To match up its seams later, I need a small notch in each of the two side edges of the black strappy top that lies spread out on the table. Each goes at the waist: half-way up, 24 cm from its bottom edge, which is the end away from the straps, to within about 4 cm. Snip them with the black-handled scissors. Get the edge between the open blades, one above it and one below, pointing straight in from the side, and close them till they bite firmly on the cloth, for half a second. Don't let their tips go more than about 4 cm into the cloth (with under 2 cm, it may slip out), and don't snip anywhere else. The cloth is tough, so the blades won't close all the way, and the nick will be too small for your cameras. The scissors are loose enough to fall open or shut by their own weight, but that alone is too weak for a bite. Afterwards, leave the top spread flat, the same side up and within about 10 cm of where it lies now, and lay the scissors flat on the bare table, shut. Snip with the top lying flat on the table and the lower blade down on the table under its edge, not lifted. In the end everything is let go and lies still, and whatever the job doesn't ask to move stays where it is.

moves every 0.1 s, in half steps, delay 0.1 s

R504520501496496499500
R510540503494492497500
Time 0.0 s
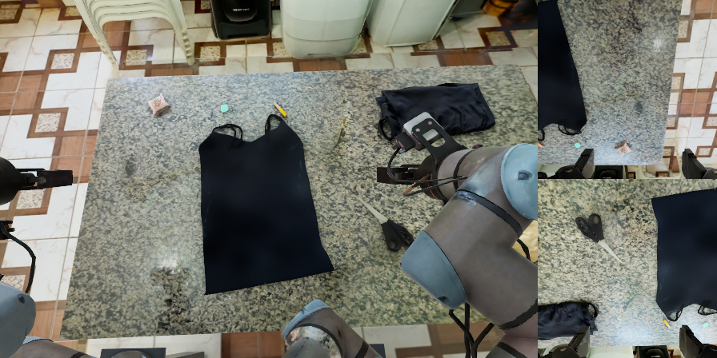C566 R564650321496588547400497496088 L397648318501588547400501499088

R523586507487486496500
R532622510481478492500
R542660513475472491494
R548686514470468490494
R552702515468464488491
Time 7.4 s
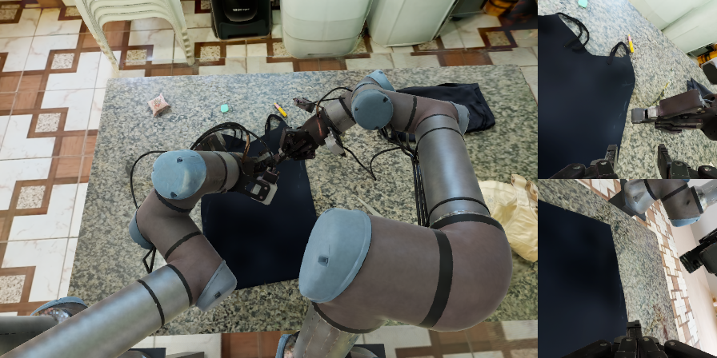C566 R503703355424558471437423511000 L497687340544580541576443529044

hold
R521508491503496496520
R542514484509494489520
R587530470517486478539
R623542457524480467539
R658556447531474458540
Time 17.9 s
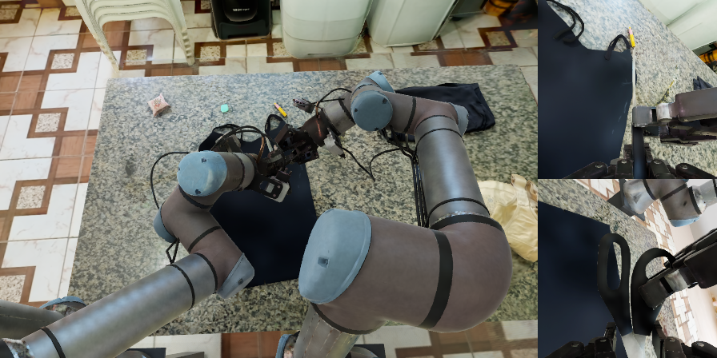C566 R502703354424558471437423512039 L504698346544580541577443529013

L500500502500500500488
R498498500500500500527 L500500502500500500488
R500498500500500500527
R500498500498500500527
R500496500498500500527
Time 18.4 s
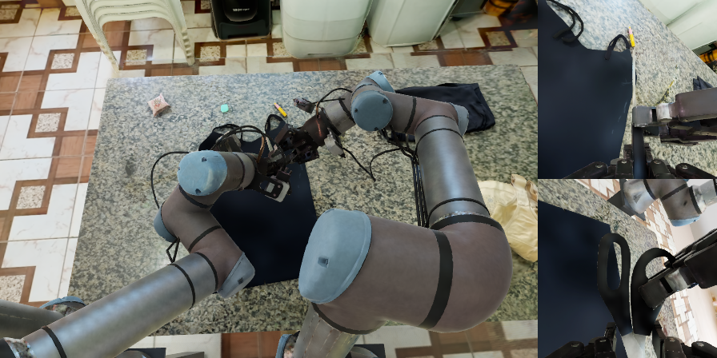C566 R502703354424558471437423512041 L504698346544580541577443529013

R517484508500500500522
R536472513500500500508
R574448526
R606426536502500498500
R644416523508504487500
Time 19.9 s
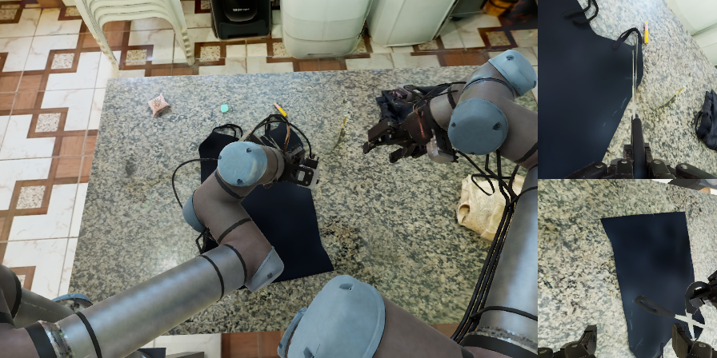C566 R568679344460592506409460506076 L520700349532587538565451559013

R717444421542522434506 L715532526443396508490
R719444420542522434506 L719534525441392508490
R719444419541522432506 L721534525441392508490
R708446422538522436505 L715542524441394508490
R696448426536522439505 L707550521443396508490
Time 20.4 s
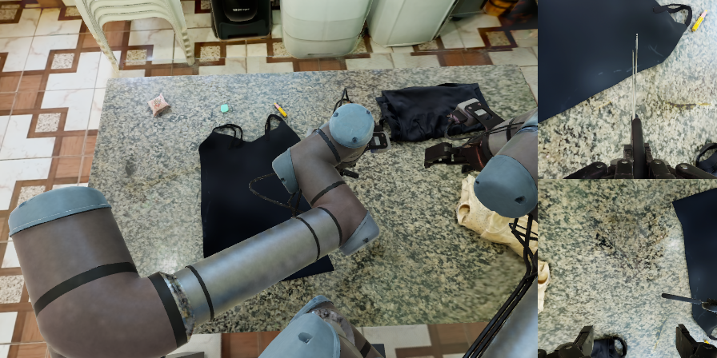C566 R600670333495595530401491512084 L553705354512597520522477595013

R659458439530518452500 L661576515452414506490
R625466451523514461500 L618598509462432505490
R582478467515508474500 L565620502474456505490
R548486480508504485500 L524632497484474504490
R525492489505502491500 L500620498492486503490
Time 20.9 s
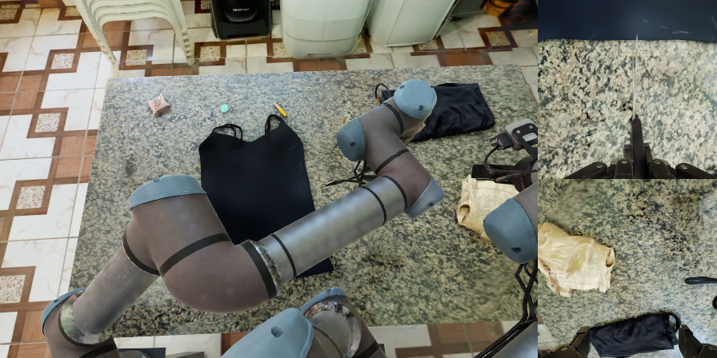C566 R620665325517589541402509520086 L573716356505600503487497599013

R511496494 L490604497496494501490
R506498499 L490576497
L492550497
L496530497
L498518498
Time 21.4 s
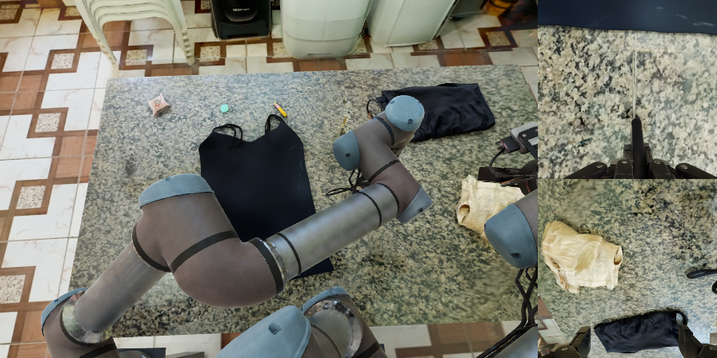C566 R622664324520588543403512521086 L572729355504600501483500599013

L498510498
L498508498
L500506498
hold
hold
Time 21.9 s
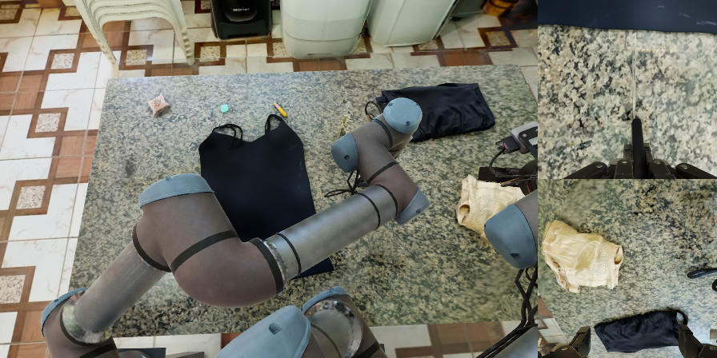C566 R622664324520588543403512521086 L572731355504600501483500599013

hold
hold
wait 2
L494504499
L488510500
L479512497
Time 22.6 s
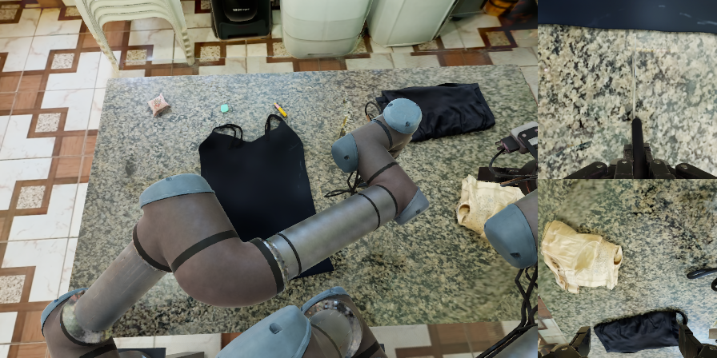C566 R622665324520588543403512521086 L572731355504600501483500598013

L473508495
L467504496
L463502497
L463500497
L463500495
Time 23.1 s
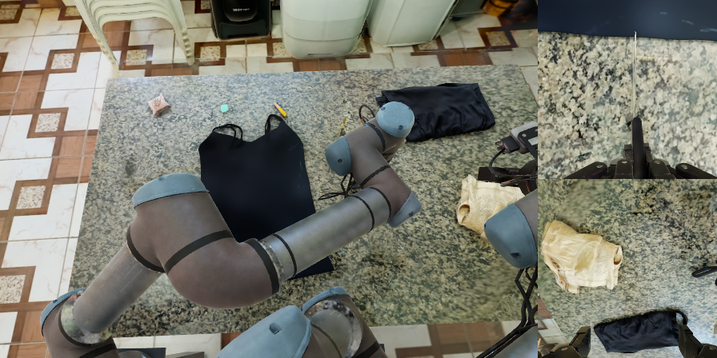C566 R622665324520588543403512521086 L568733354504600501483500599013

L463498495
L463498495
L461498495
L461498495500500502490
L469502496499500506490
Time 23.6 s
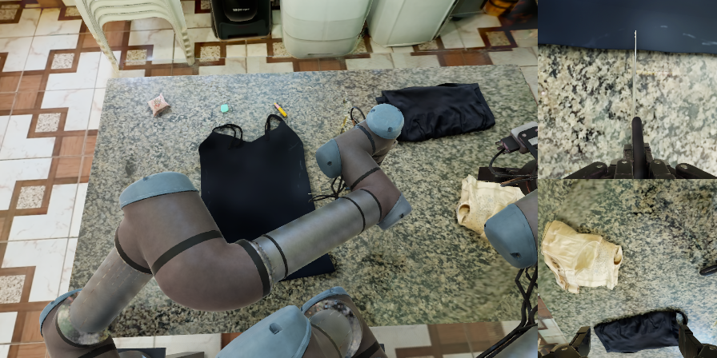C566 R622664324520588543403512521086 L562734353504600501483500598013

L478508499499500510490
L488514500498500514490
L496518503496500517490
L502522502496500517490
L506522501496500517490
